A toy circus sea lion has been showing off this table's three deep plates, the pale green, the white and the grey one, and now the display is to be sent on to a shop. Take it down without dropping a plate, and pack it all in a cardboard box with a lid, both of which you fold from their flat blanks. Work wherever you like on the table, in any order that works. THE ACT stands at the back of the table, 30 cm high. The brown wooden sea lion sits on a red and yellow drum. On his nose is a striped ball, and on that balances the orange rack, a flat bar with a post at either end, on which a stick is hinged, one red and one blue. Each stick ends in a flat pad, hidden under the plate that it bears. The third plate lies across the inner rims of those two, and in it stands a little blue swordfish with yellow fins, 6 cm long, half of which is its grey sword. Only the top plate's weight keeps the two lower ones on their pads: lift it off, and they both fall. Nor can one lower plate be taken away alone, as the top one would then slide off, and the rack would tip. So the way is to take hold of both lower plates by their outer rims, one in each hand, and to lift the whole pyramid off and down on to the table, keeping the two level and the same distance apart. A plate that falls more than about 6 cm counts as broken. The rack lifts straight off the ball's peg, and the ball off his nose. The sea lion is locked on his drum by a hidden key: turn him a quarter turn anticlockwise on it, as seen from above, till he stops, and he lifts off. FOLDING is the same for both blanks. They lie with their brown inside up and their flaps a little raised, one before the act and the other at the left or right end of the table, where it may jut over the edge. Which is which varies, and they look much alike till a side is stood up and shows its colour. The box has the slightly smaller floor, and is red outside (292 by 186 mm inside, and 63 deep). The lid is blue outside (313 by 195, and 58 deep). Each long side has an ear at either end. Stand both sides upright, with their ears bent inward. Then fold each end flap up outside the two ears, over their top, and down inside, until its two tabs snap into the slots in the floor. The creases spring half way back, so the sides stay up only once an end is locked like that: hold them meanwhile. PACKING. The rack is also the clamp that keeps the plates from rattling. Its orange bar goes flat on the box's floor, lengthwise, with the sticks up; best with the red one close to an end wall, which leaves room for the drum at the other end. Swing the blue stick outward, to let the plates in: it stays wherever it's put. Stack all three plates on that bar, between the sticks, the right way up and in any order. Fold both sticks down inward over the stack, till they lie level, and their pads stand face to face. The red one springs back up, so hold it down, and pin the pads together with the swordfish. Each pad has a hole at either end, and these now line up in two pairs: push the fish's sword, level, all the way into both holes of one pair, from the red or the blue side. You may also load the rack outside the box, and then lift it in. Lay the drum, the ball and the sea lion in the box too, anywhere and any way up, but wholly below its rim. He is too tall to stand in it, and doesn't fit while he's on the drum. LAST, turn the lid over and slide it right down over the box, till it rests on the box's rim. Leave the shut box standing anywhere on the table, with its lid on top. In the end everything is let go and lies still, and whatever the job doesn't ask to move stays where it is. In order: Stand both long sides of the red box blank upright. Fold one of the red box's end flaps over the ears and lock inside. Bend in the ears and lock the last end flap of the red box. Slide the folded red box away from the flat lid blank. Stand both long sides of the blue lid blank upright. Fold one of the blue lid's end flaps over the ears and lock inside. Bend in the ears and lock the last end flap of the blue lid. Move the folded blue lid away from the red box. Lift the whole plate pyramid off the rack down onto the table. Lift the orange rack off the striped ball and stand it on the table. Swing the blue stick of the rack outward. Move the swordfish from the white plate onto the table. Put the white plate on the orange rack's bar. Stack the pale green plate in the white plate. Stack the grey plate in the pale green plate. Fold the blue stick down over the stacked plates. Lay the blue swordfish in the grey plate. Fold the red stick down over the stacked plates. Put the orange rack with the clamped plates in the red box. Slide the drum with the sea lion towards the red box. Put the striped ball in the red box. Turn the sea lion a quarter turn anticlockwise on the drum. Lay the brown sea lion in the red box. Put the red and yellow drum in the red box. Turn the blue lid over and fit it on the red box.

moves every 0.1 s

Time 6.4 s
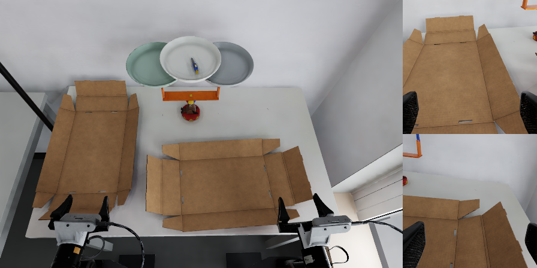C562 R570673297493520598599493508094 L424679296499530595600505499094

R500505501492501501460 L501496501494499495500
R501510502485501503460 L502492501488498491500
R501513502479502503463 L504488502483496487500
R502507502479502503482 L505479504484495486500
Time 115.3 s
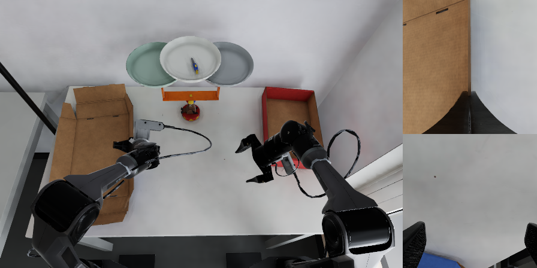C562 R536686324453588499532516407093 L444698348460576551591540512002

R491497495498499504500 L535501489502492487498
R490497495498499504500 L534506489501492492498
R490497495498499503500 L530510491501494495498
R492498495498499503500 L519509495500497497538
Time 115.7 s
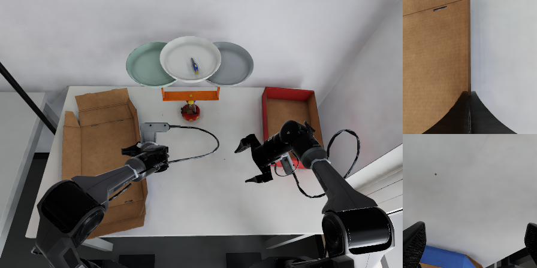C562 R535686324452588499532517407093 L451699345461578550592533521002

R494498495 L512506498500499498538
R494498495 L509503500500501499527
R494498495 L507500501500501499507
R494498495 L507498502
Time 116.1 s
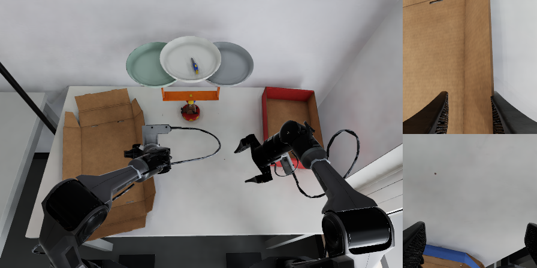C562 R535686324452588499532517407093 L452702344461578548592532523039

R494498496 L507498502
R494498495 L507498502
R495498496 L512486495
R496499496 L517474488
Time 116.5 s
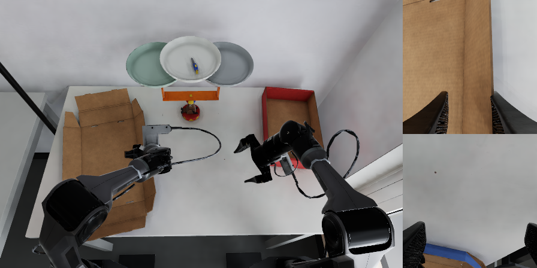C562 R534686324451587499531517406093 L453701343461579548592532524039

R496498496 L519469486
R496498496 L515460492501503499500
R496499496 L510456498501503499500
R496499496 L508460501501503500500
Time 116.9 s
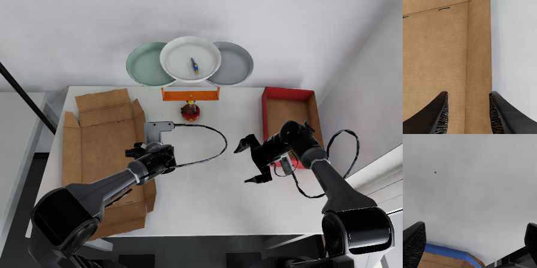C562 R534686324451587499531517407093 L456690340461579548592531524039

R496499496 L492476501495501501505
R496498496 L477491499489499502505
R496498496 L472499499488498502500
R497499496 L468500497486497501500
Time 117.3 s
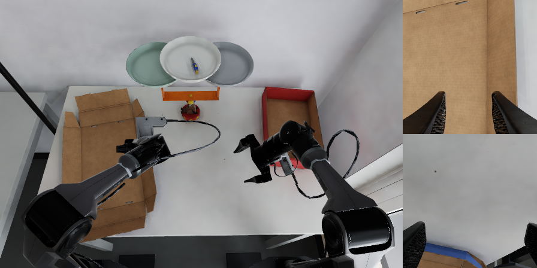C562 R534686324451587499531517406093 L448687338457582537590536524044

R497499496 L466500496485497499500
R497499496 L473499497487499498500
R497499497 L472500494486499496500
R497499497 L470501492485498495500
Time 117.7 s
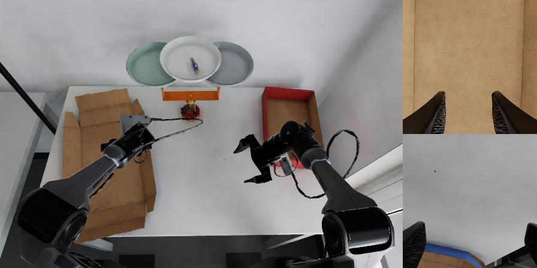C562 R534686323451587499531517407093 L437688335456588519589539524044

R497498497 L477500494489499495500
R497498497 L477500492488499492500
R497499497 L475500490486498489500
R497499497 L472501487485498486500
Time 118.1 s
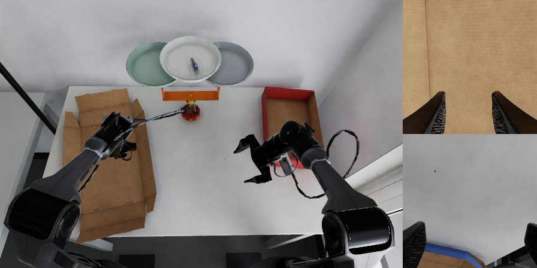C562 R534686323451587499531517407093 L426689331463593501590536523044

R497499497 L472502485485498483500
R497498497 L477503486489499480500
R497498497 L482502488492500479500
R498499497 L491501493496501484500
